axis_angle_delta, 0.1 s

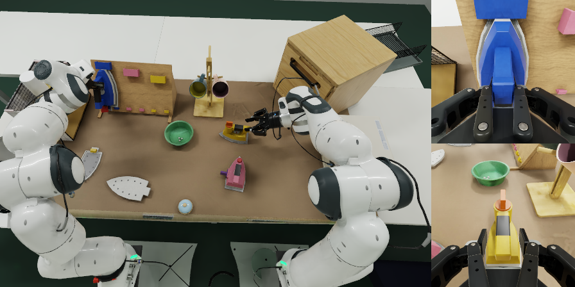R 582 -161 116, 10 85 -52, 99 -12 0, 49. L 725 550 181, 54 -4 -84, -7 -100 1, 25. Camera -28 -24 1046, 48 1 -88, 3 -100 1

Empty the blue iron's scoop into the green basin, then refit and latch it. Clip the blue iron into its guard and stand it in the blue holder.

right position: 0.0 0.0 0.0; gripper: 5.0
left position: 0.8 0.1 -0.9; rotation: 0.08 -1.00 0.00 3.4; gripper: 0.0
